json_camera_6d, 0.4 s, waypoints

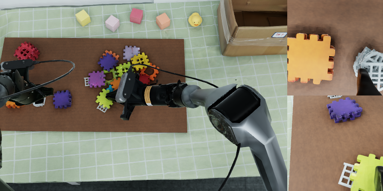R -100 3 989, -85 2 52, 21 -90 39, 0. L -324 6 977, -2 16 99, 99 -10 3, 27. Camera 971, 0 -34 -94
{"right": {"position": [-0.100, 0.003, 0.989], "rotation": [-0.474, -0.443, -0.761, 0.213, -0.896, 0.390], "gripper": 0.000}, "left": {"position": [-0.324, 0.006, 0.977], "rotation": [-0.104, -0.983, 0.154, 0.994, -0.100, 0.032], "gripper": 0.027}}

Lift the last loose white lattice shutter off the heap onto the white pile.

{"right": {"position": [-0.106, -0.007, 0.976], "rotation": [-0.459, -0.407, -0.790, 0.198, -0.913, 0.356], "gripper": 0.000}, "left": {"position": [-0.324, 0.006, 0.977], "rotation": [-0.104, -0.983, 0.154, 0.994, -0.100, 0.032], "gripper": 0.016}}
